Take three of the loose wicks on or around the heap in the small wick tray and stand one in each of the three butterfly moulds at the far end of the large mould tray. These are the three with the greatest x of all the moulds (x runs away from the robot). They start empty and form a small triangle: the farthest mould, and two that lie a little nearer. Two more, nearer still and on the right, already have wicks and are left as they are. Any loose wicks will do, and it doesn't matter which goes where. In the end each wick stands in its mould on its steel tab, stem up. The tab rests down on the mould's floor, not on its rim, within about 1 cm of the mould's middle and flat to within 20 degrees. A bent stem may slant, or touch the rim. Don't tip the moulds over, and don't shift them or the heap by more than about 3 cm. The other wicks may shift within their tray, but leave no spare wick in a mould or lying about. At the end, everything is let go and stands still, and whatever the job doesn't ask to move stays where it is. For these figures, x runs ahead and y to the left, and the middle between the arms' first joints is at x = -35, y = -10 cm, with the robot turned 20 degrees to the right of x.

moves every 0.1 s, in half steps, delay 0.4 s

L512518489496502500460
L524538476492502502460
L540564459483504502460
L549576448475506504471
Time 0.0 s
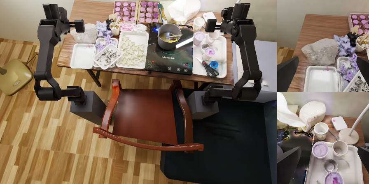C572 R608678409501563578600500499086 L407678408498565576600502501087

L557588441468510503493
L558592438466512504500
L558592438465512502500
L560592438463512503500
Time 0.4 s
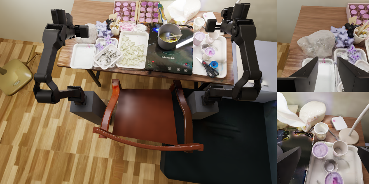C572 R608678409501563577600500499086 L413687402499571570600503498025

L559592440463510503500
L557592441465512502500
L542588463467512501500
L528584481469512500500
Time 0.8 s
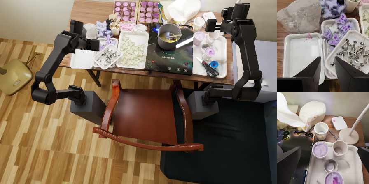C572 R607678409501563577600500499086 L425705389502586552599504489020

L515564499479508499500
L507548505488504499500
L503524505
L501508502
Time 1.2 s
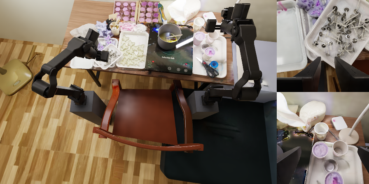C572 R607678409501563577600500499086 L435723380504595529598502481020

hold
hold
L503514505498500501495
L507526510498500501495
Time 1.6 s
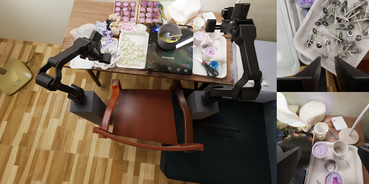C572 R607678409501563577600500499086 L437731380505597522598500478020

L507530510500500500495
L504528507
L502520504
L500514504
L501508502
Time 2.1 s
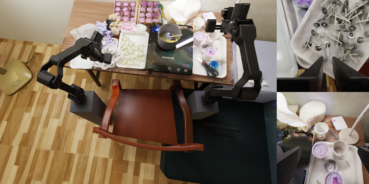C572 R607679409501563577600500499086 L437734381505598521598500478013

L501504502
L500502500497500499489
L498502501498500501489
hold
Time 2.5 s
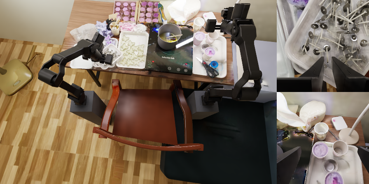C572 R607679409501563577600500499086 L438738382505597522598500478011

hold
hold
hold
hold
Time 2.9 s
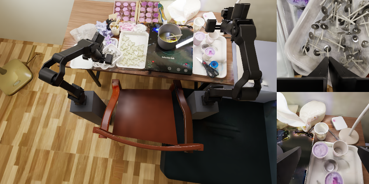C572 R607679409501563577600500499086 L438738383505598521598500478000

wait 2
L499492494
L498482488
L498466488
L500456491
L502458499
L505462506
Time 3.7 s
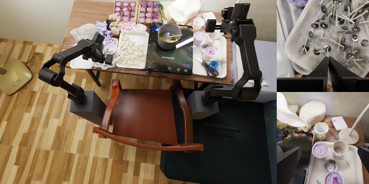C572 R607679409501563577600500499086 L438737382505598521598500478000

L504476507
L502492504
hold
hold
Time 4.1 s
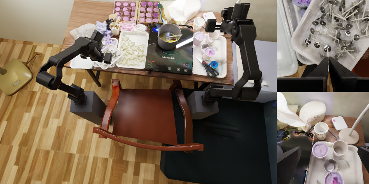C572 R607679409501563577600500499086 L438730380505598521597500478000

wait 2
L514492518
L527488535
L545490560
L555496575
L564498589502500504500
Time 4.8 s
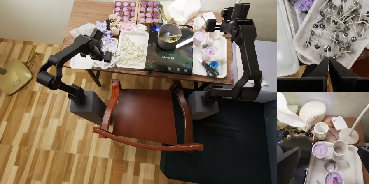C572 R607679409501563577600500499086 L438728382505598521598500478000

L568500593
L569502595
L569502595501500502500
L567506591502500504500
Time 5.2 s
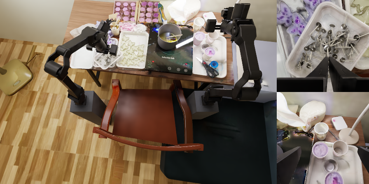C572 R607679409501563577600500499086 L448727394505598521597500478000

L565512588
L554524574502500504500
L542534559
L528532542
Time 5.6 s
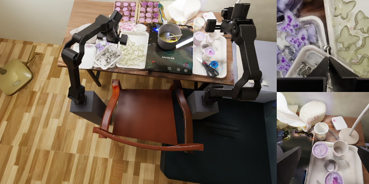C572 R607679409501563577600500499086 L462728413502598522597503478000

L523526531
L510514515
L503504505
hold
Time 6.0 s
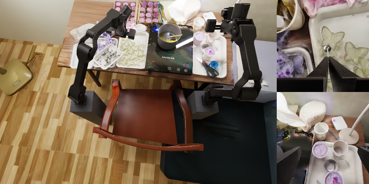C572 R607679409501563577600500499086 L472733427500597522597505477000

hold
hold
hold
L500514500
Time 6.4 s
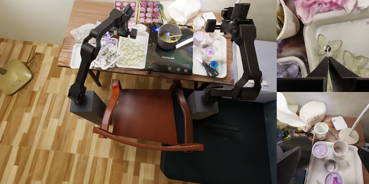C572 R607679409501563577600500499086 L474736430500597522597505477000

L502526499
L502530499
L502524499
L500518500
L500514500
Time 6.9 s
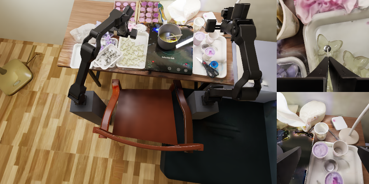C572 R607679409501563577600500499086 L474738430500597522597505477000

L498506501
L500506500
L500502500500500500514
L500500500500500500513
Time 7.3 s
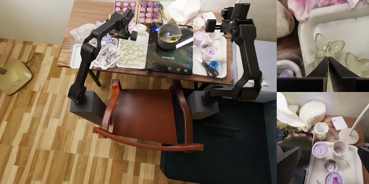C572 R607679409501563577600500499086 L474742430500597522597505477000

L500502500500500500511
hold
hold
hold
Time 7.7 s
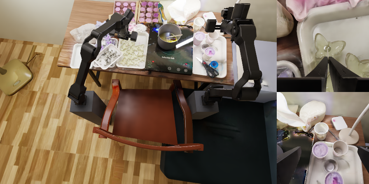C572 R607679409501563577600500499086 L474743430500597522597505477009

hold
hold
hold
hold
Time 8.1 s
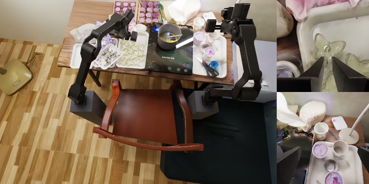C572 R607679409501563577600500499086 L474743430500597522597505477012

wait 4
L497478495
L495454491
L479450473500490496508
L461464455499482494508
L452478446495458482500
L450486442492438475500
L448490443488418468500
L448490443484410465500
